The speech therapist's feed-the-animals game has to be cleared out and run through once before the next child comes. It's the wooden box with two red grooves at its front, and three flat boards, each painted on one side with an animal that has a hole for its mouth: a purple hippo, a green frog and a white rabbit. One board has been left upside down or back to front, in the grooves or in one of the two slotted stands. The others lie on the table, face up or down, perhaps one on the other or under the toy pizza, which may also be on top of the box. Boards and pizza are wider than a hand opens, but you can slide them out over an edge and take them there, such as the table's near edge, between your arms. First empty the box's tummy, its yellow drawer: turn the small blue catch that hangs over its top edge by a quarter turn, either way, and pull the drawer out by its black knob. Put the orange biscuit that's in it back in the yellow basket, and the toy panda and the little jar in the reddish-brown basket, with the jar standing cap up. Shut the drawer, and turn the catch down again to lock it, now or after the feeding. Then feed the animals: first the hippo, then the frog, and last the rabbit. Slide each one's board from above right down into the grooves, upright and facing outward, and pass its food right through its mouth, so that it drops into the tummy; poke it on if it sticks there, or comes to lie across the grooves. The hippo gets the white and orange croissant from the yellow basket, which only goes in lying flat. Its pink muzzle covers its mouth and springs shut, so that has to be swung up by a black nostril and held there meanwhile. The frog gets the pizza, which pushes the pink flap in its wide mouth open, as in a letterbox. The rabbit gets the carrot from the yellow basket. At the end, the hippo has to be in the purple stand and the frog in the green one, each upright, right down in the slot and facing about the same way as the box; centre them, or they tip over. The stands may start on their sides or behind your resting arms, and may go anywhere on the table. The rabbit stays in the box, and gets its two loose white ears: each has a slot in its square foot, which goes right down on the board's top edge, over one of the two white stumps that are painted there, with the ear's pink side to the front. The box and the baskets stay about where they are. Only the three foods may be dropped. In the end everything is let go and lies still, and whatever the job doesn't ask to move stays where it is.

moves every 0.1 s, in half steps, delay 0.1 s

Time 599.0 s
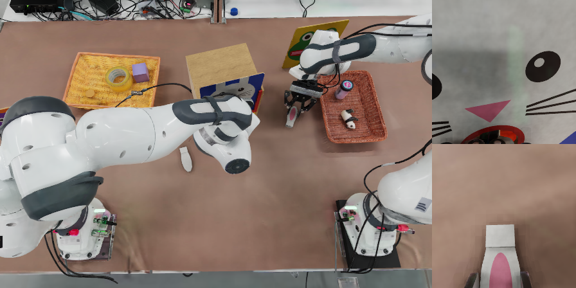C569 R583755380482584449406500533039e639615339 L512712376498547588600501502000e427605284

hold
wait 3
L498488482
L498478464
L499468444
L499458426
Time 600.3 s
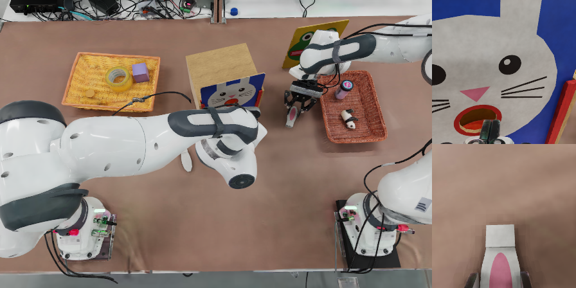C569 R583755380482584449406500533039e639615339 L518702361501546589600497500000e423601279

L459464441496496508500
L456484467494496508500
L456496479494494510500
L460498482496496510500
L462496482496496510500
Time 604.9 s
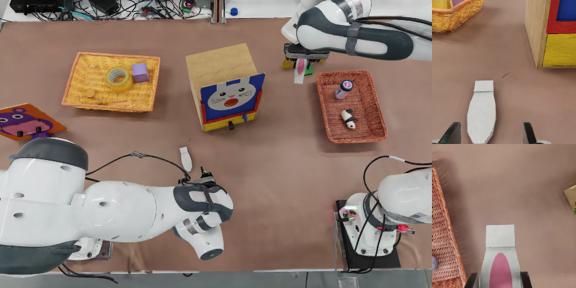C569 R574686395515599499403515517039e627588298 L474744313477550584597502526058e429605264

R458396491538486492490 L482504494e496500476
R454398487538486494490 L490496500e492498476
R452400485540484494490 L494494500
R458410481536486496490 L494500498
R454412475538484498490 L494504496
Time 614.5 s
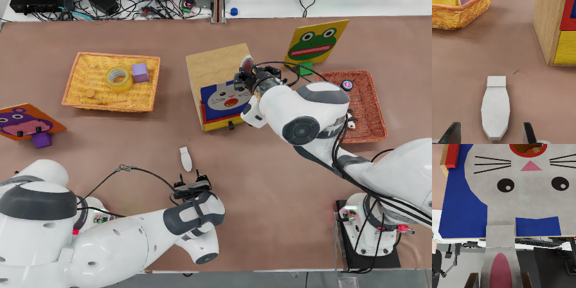C569 R523662373479554582403502474039e614594243 L472745312477549584596500527058e426608246

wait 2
R498506500
R498512500
R498518500
R498522500
R496518500
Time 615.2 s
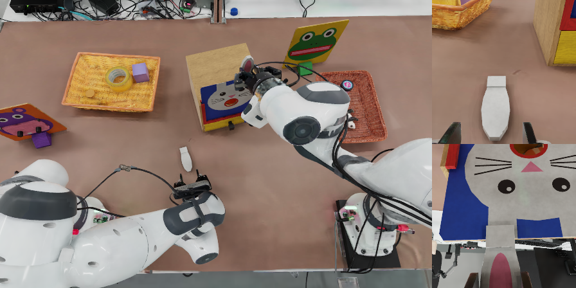C569 R523663373479554582403501474039e614594243 L472745312477549584596500527058e426608246

R496514498
R496514496
R496514496
R496514496
R496514496
R496514496
R496514496
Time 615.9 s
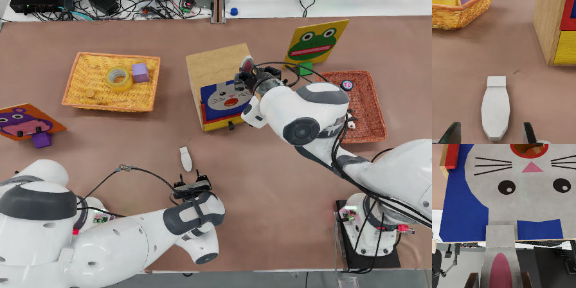C569 R523663373479553582403502474039e613594243 L472745312477549584596500527058e426608246

R496514496
R496514496
R496514498
R496514498
R496514496
R496514496496498500514 L496510518
R496514496496498500514 L490522536
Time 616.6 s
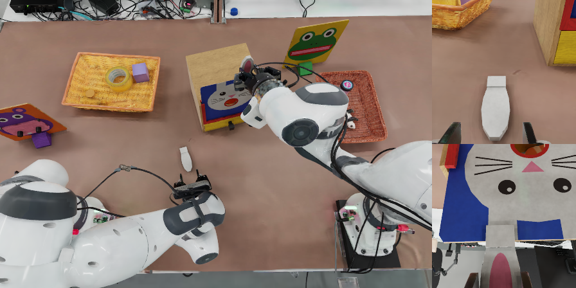C569 R523663373479553582403502474039e612595242 L472745313477549584596500527058e426608246

R496514496496498500514 L485532552500498500500
R496512498496498500511 L487540564
R502484476 L491544566e534544480
R509460456 L493546562e534550470
R513452444 L497540552506504500500
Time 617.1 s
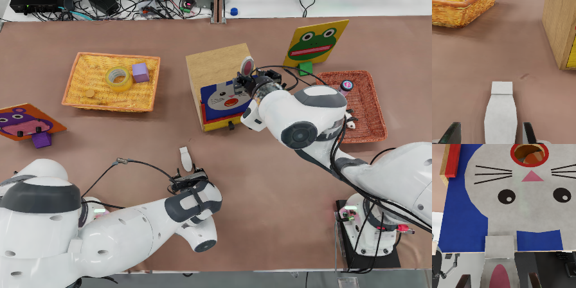C569 R523664371478553582404501474053e614595242 L468749321474552582595501530058e429610248

R529448430 L501534542508504500500
R545446425 L504528536508506500500
R551450433 L510524530506506498500e519546454
R571450441 L514518524506506498500e513542450
R585456451502504496500 L514512518506506498500
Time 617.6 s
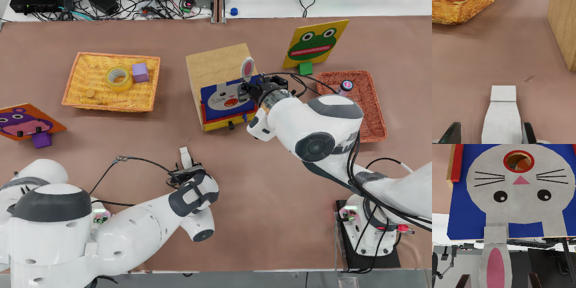C569 R525658361476555580404500472053e626594238 L466753327473551582595502530058e432614246

R593462459502504496500 L510508510506504500500
R576470469 L508508506506504500500
R568476471 L508508506e503534452
R560480475 L508506508e501536450
R556484477 L508506508
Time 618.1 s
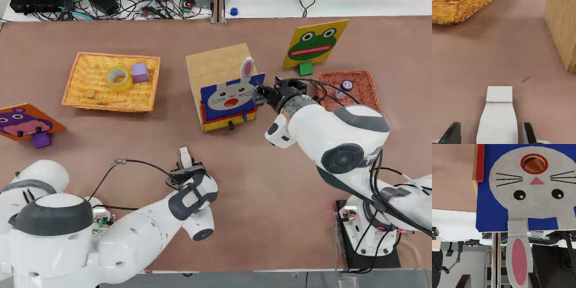C569 R536653355477553582404501473053e639597230 L467754328474551582596501530058e432617241

R552484479 L506506506
R548486479 L502506502
R544488481 L502504502e498516476
R542490481 L504498502e496512480
R540490480 L506496502
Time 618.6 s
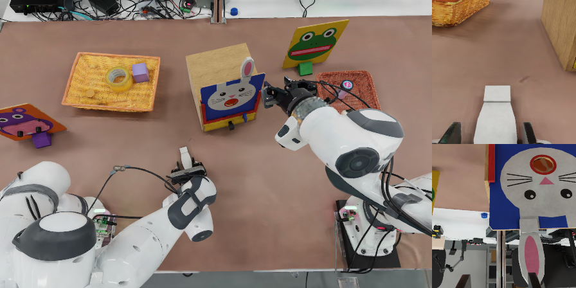C569 R540651354478553582404501473053e644599228 L467755328475548584596501528058e432621236

R540490480 L504496500
R534490482
R530492484e540512492 Le496508486
R524494486e534508496 Le496506486
R522496486
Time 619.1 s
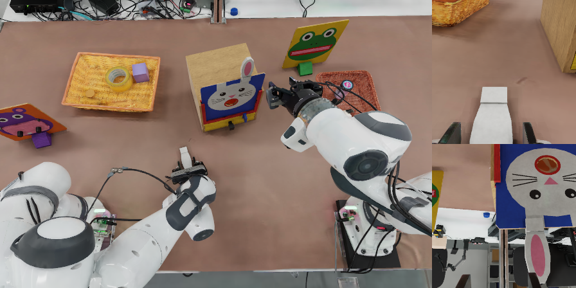C569 R543650353478553582404501473053e647600226 L467754328475549584596500528058e432622234

R520496488
R520498490 L496502500
R516496490 L496502500
R512498492
R506498494
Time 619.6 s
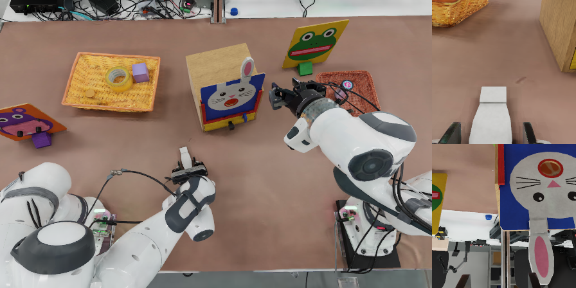C569 R546650351479554581404502474053e650601226 L467754328475548584596500528058e431623232

hold
hold
hold
hold
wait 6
L500498500498500500460
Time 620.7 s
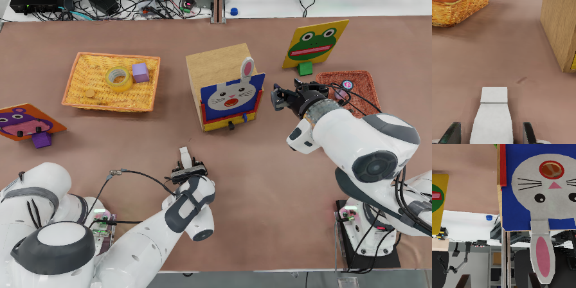C569 R546650351479554581404502474053e651602226 L467754328475548584596500528058e431623232

L500498500498500500460
L500498500500500500460
L498498498500498500460
L498500498500498500461
L498500498500500500461
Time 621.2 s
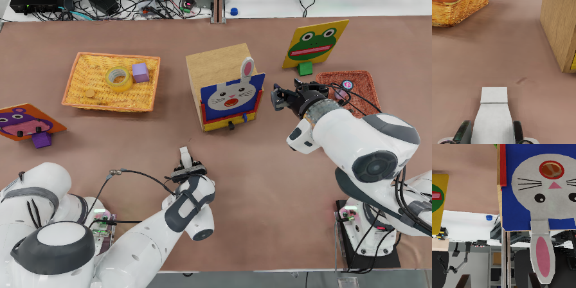C569 R546650351479554581404502474053e651601226 L467754329475549584596500528039e431623232

L498498498500500500461
hold
hold
hold
hold
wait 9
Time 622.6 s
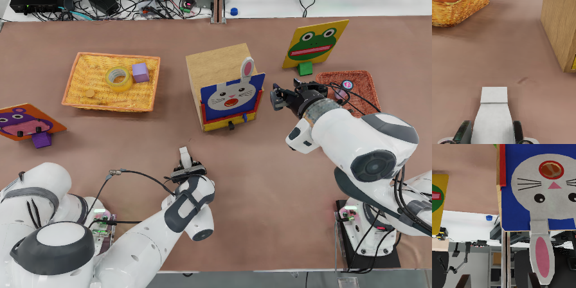C569 R546650351479554581404502474053e651601226 L467754328475549584596501528039e431623232

hold
hold
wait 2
L502466502
L500432502
L498400498498498500490
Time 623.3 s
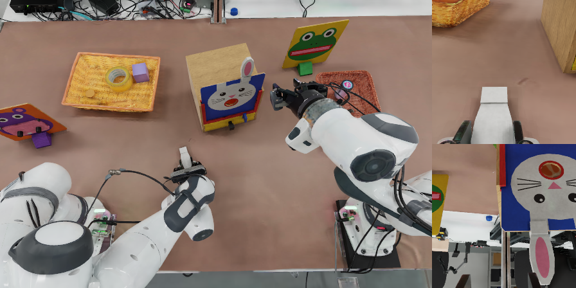C569 R546650351479554581404502474053e651601226 L467753329475548584596500528039e430621233

L492380490
L474372470486494508490
L459372453478490512490
L449374439468486514490
L445376431462484516490e364364684
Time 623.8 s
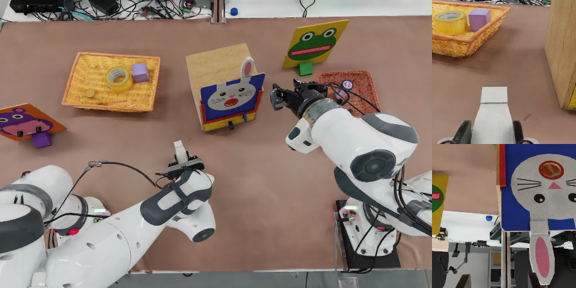C569 R546650351479554581404502474053e651601226 L463728326469549581594505533039e414603243

L453380429454480513490e365386708
L467384434448480511490
L493392448444480505490
L514398462442478501490
L534410474444478499490
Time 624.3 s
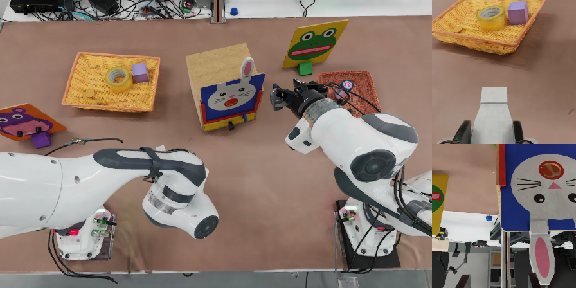C569 R546650351479554581404502474053e651601226 L454708314453565560588525541039e395587270

L548418485446478497490
L562420497450482495490
L570416507452484491490
L580410519454486487490
L584404527454486485490e524502476
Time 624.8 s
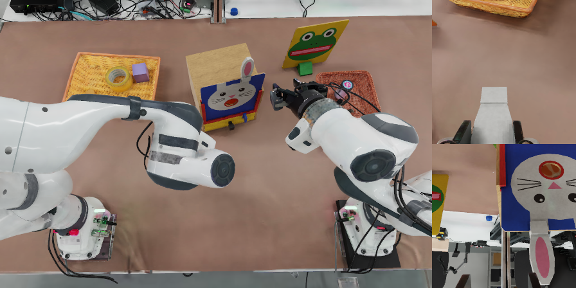C569 R546650351479554581404502474053e651601226 L460696313449582528583538540039e388585283

L590400537454486481490
L593396547458488477490
L599398561462490476490
L603398569468494476490
L605402581472496474490
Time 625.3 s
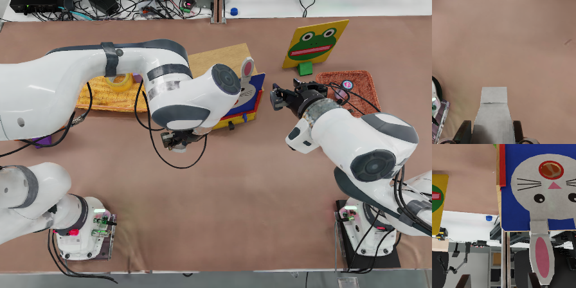C569 R546650351479554581404502473053e651601226 L471680320462592490586539533039e391586283

L607408593476498474490e641538438
L601426595484500476490e643546458
L595442593488502478490
L589456585488504480490
L585464583488506480490
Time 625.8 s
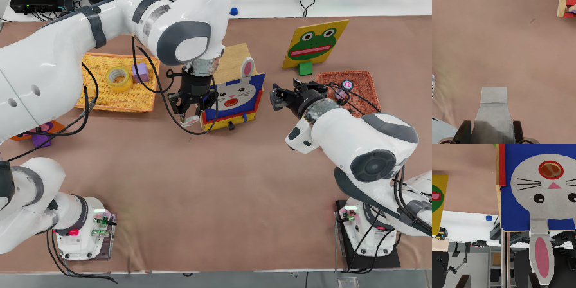C569 R546650351479554581404502473053e651601226 L482665335483594470592526530039e403589280

L585470585490506480490
L583474589490506480490
L569490567496506488490
L569494569496508488490
L571496571494508484490
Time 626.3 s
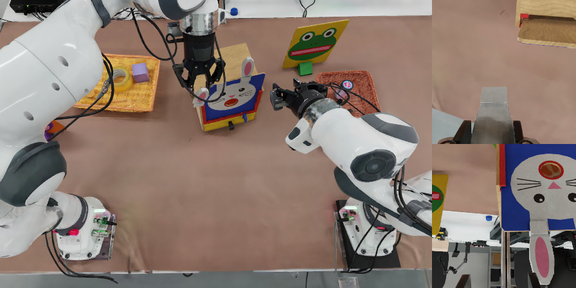C569 R546650351479554581404502473053e651601226 L489656348497592461594515529039e414596287

L577492583492508480490
L563504569496508488490
L559514571496508488490
L561522563496510490490
L561524559496510488490
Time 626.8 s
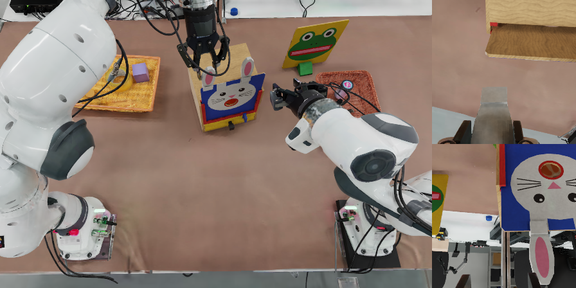C569 R546650351479554581404502473053e651601226 L495650359510589455596504529039e419602297

L555528559496510490490
L551532551496510492490
L546534537498510496490
L540546524500510500490
L538552514502508502490
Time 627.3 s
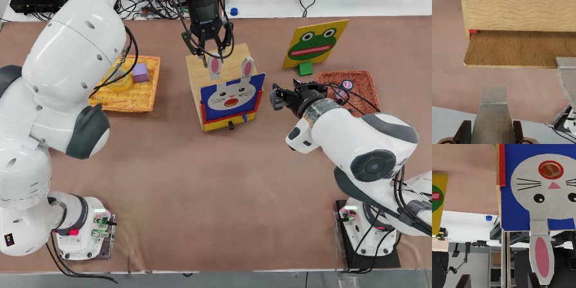C569 R546650351479554581404502474053e651601226 L498649367516587453596498529039e421608306

L536556506502508502490
L536558504500508500490
L536560506500508500490
L534562506500506500490
L534558506
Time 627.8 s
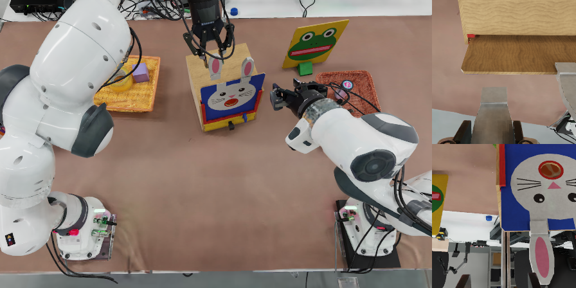C569 R546650351479554581404502474053e651601226 L498651368514587452596499527039e422609308

L534554506
L534550506
L534546506
L534546506
L530542504
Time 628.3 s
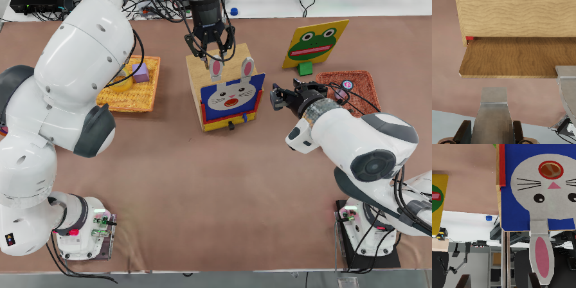C569 R546650351479554581404502474053e651601226 L499654368514587452596499527039e423610308

L522530504
L512514502
L504498502
L500488502
L498490502
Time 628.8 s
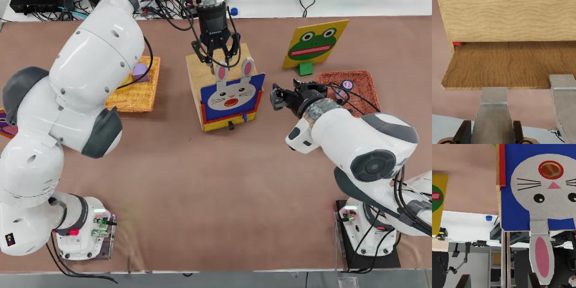C569 R546650351479554581404502474053e651601226 L503659368514586452597499525039e425613309

L496494502
L496496504
L494498502
L496500502
L496500500
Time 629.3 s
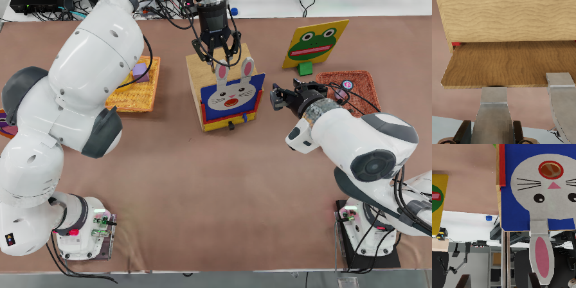C569 R546650351479554581404502474053e651601226 L503658368514587452597498525039e425613309

hold
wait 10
L500502506
L500506512498500498490
L500506512
L502506510
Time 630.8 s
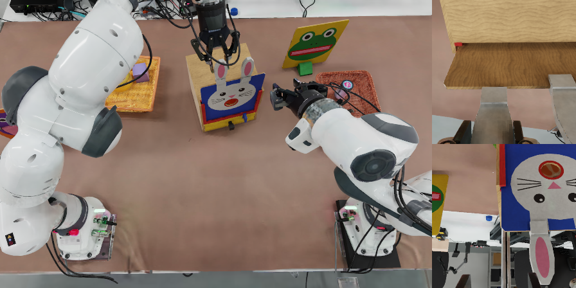C569 R546650351479554581404502474053e651601226 L502659369514587452597499526039e425613309

L506504504
L508502500
L510500498
L510500498
L508500498
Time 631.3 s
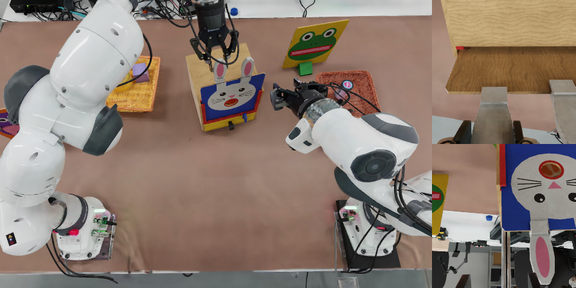C569 R546650351479554581404502474053e651601226 L502659370513587452597499526039e425614310

L506500500
hold
hold
hold
hold
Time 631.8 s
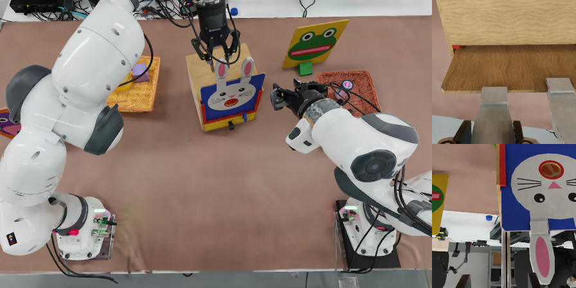C569 R546650351479554581404502474053e651601226 L503659370514586451597498526039e425614311

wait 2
L500500496
L500500494
L500500494
L500500494
L500498494
L498498494
L498498494
L498498494
L498498496
L496500498
L496500500
L494500500
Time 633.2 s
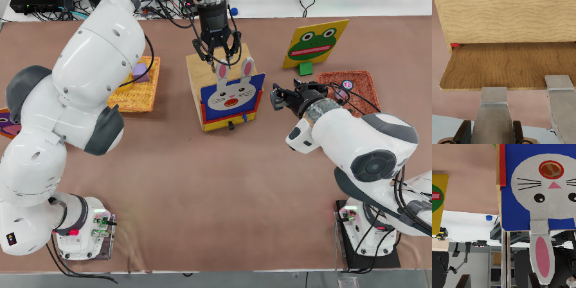C569 R546650351479554581404502474053e651601226 L503659369514586451597498525039e425614310

L496500500
L496500498
hold
hold
hold
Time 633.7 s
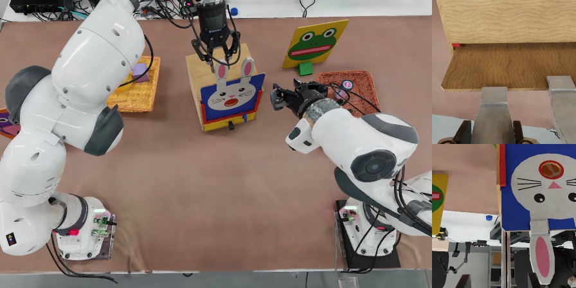C569 R546650351479554581404502474053e651601226 L503659369514586451597499525039e425614310

hold
L500500504
L502502504
L502502504
hold
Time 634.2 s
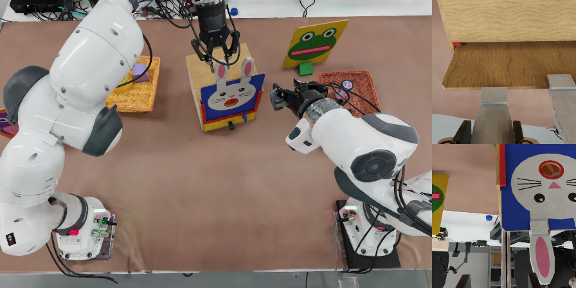C569 R546650351479554581404502474053e651601226 L503659369515586451597498526039e425613310

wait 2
L500506502
L500512502
L502516502500500502490
L502520500
L502520500
